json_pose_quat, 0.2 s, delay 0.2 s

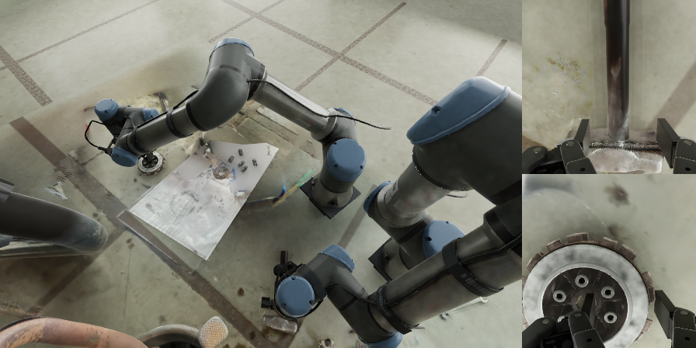R 495 -784 25, -1 1 -100, 55 -84 -1, 54. L 384 24 62, 0 0 -100, -73 68 0, 60. Camera 472 21 941, -32 -41 -86, -79 61 0
{"right": {"position": [0.495, -0.784, 0.025], "rotation": [0.004, -0.958, -0.287, 0.003], "gripper": 0.054}, "left": {"position": [0.384, 0.024, 0.062], "rotation": [0.000, 0.399, -0.917, -0.002], "gripper": 0.060}}

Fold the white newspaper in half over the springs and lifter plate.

{"right": {"position": [0.488, -0.724, 0.074], "rotation": [0.004, -0.932, -0.363, 0.004]}, "left": {"rotation": [0.001, 0.399, -0.917, -0.003]}}
